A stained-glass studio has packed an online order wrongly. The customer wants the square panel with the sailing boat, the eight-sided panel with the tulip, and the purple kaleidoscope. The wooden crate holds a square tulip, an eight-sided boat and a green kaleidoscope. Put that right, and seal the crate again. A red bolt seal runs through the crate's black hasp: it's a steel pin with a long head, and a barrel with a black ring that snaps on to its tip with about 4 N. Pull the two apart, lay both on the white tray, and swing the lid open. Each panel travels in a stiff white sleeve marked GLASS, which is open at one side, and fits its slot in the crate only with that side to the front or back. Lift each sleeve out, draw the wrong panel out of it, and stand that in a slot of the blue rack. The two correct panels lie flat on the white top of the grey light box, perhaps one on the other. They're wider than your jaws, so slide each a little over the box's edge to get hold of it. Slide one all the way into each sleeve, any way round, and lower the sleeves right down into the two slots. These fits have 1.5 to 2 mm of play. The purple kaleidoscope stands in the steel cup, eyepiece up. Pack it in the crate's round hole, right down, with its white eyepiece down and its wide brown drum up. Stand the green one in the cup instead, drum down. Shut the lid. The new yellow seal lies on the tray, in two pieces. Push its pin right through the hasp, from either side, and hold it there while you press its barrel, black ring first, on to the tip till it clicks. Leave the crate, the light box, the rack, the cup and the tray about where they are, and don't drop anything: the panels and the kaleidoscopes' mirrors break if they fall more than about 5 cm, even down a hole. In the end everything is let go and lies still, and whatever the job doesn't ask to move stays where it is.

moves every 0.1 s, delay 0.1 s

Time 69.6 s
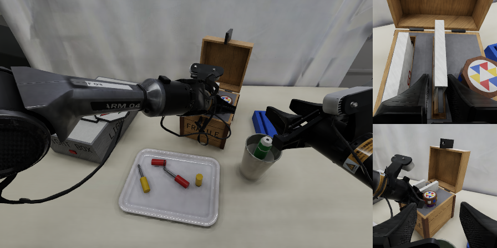C547 R546558318464521591593501537053 L518590356527565571593500464021

L503495502501501500479
L503495502501501500479
L502495501501500500489
L501496501500500499489
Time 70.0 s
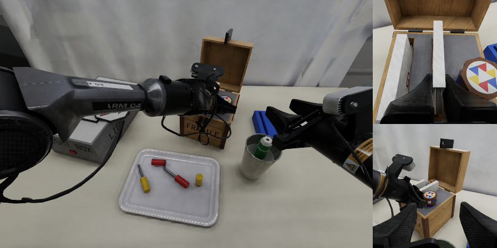C547 R546558318464521591593501537053 L518590356528565571593501463012

L501496501500500499489
L501488501
L501480500
L500467500
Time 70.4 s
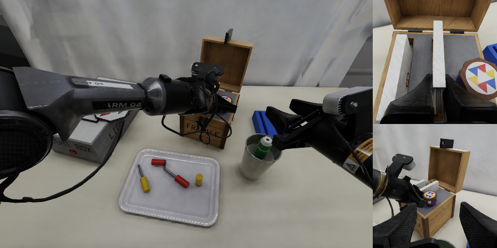C547 R546558318464521591593501537053 L519589356528566570593500463012

L499456500
L499446499
L499442499
R484491511505493491494 L498442498
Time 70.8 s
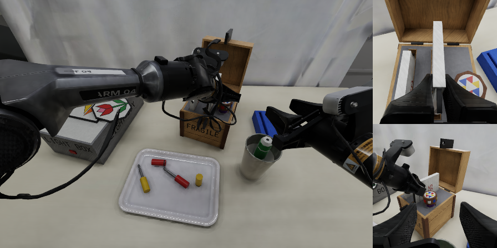C547 R546558318464521591593501537053 L519579356527566570593501463012

R468482523510485482494 L498443497
R454476530516480476490 L486447493497494493490
R447478532517478474493 L474452489492488488490
R440482529520476474493 L462457483487482482490
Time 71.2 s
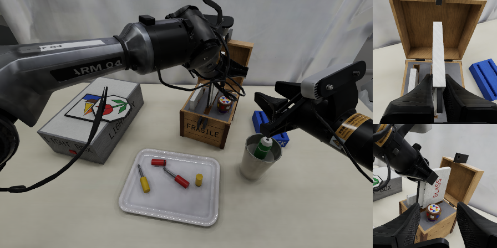C547 R536553325454519587585480549044 L518562356528566570594497465012

R438484527520477475495 L456461480484478479490
R433488523522477476500 L456467477483477478490
R431491520523477477500 L459475475483477478490
R452496512516484485500 L466485478482477478490
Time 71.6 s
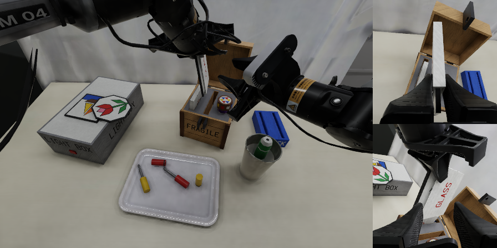C547 R516548335438517577560448560038 L505547351527570566596473490012

R475499505509491493500 L471492482482478477490
R491501500503496498500 L477499489483478477490
R495501499 L481503495483478476490
R496501499 L487508501484477476490
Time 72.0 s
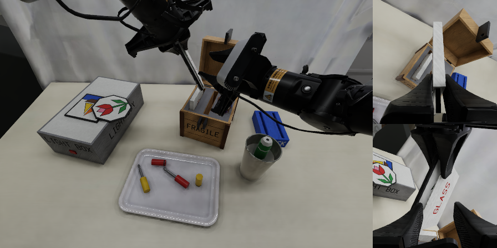C547 R508547337432516572548436560038 L496543347529574561585451520012

R496502499 L490512506484477476490
R496501499 L492513509484476475490
R497501499 L493512512485476475490
L497510509490483482490
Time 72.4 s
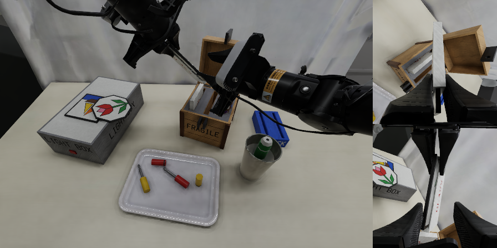C547 R507548337431516571548436560038 L492545349533576556561438549012

L500509505494491491490
L501507501498497497490
L501505500
L502504500
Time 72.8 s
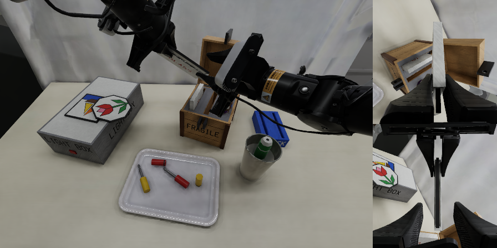C547 R507548336431516571547436560038 L490547351534576555548436559012

L502503500
L501503500
L501502500
hold
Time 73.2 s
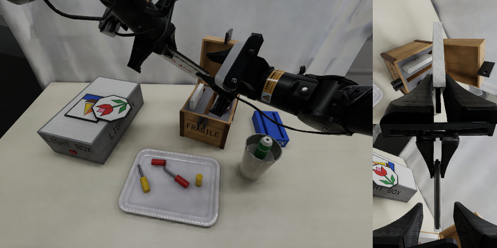C547 R507548336431516571547436560038 L491547351534576555548436559012

hold
hold
R492500507
R484501514
R480501518
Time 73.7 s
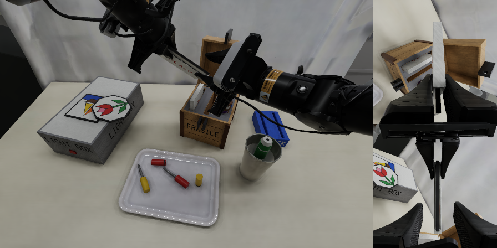C547 R505548337430515570547436561038 L491547351534576555548436560012

R480502520500502500500
R485503517
R489503515
R495502510
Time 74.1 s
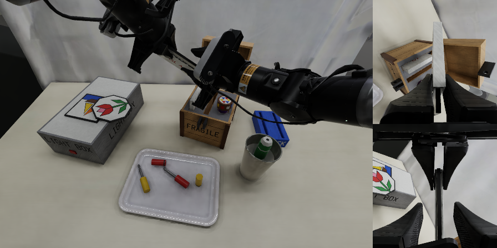C547 R498548343430514570548436560038 L491547351534576555548436560012

R498502506
R500501503
R501501502
R501501502499501499462
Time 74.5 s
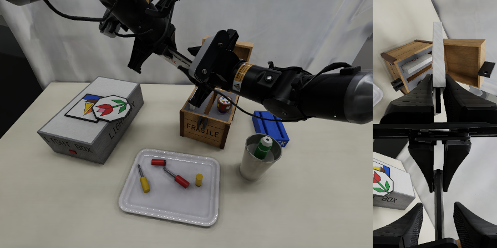C547 R497549344431514571548436560038 L491547351534576555548436560012

R501501502499501499462
R501501501500501499476
hold
R501501500500500500496
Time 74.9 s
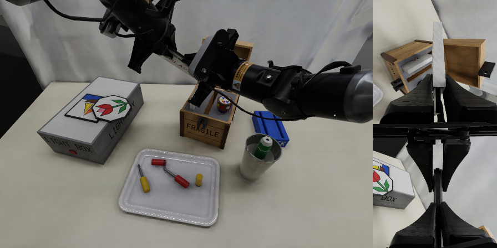C547 R497549345431515571548436560005 L491548351534576555548436560012

R501501501500500500495
R503497494
R505492488
R508487479
R509482471
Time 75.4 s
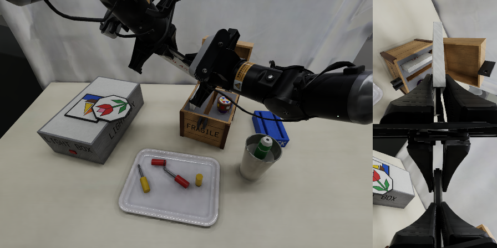C547 R498548344432515572548436560005 L491548351535576555548435560012

R510478465 L498500501
R511476463 L498500501
R512475462 L498500501
R512475462499499500495
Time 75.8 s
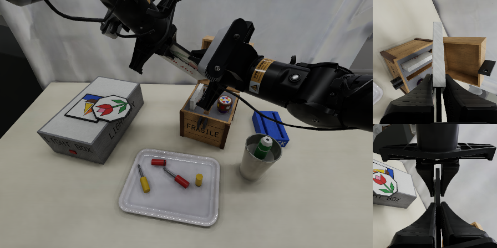C547 R501541334432515572548436560005 L491548351535576555548435560012

R518480473497504501495
R524484485496508502495
R539496509491518504495
R552505528487525506495
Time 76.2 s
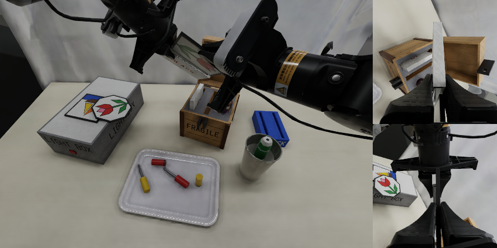C547 R506535326434517574551438560005 L492547351536575555547434559012

R564514536483531507495 L497503498
R576521541479535506495 L495505497497500502490
R568527532478532508495 L498502497
R555527525479526510495
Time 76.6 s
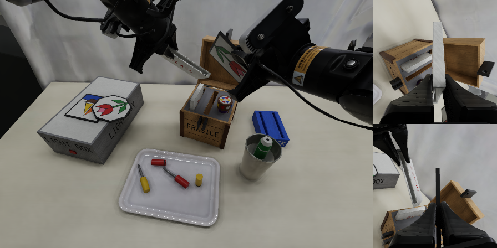C547 R524541336459529586572452550005 L491548351535576555547435560012

R550529524479525512495
R547532524478524512495
R546535525479524513495
R546537526480524512495
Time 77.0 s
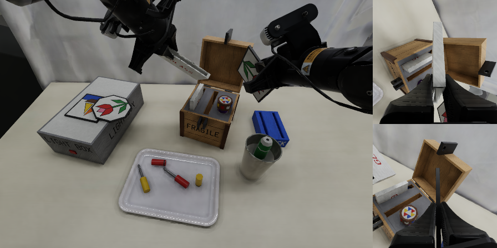C547 R541552344480548585590474536005 L491548351534576555548436560012

R547540527481525513495
R549542527482527514495
R547542522484526513495
R544542518487525512495
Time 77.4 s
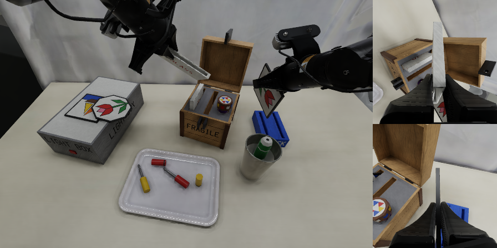C547 R556567353496566575599491513005 L491548351535576554548436560012

R529539511492517508495
R516536507497510505495
R508520504501503501495
R504508504
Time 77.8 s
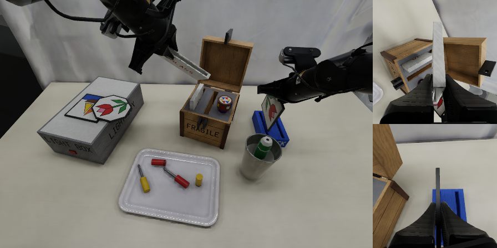C547 R565581356503574567600501494005 L491548351535576554548436560012

R503499503503499499495
R503496503
R503497502
R503497502
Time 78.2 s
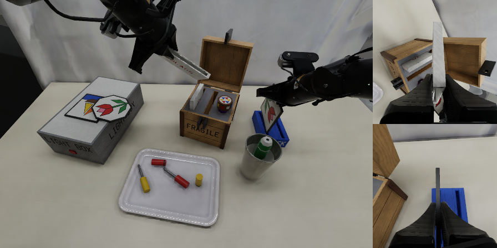C547 R565582356503574567600501494005 L491548351535576554548436560012

R502497502
R501498501
hold
hold
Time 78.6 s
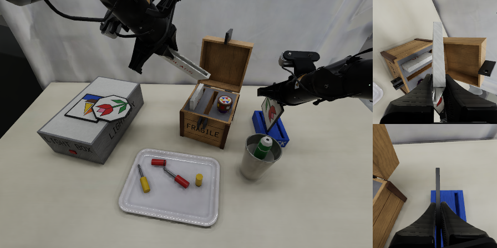C547 R566582356503573568600501494005 L491548351535576554548436560012

hold
R501501501
R502503502
R501503501
R500503501
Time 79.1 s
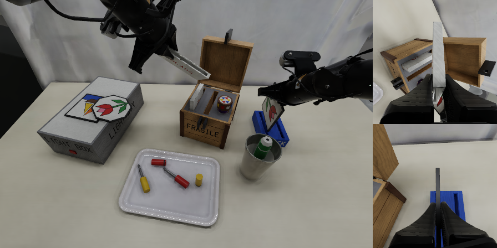C547 R566582357503572569600501494005 L491548351535576554548436560012

R500504500
R500504500
R499507500
R499509500
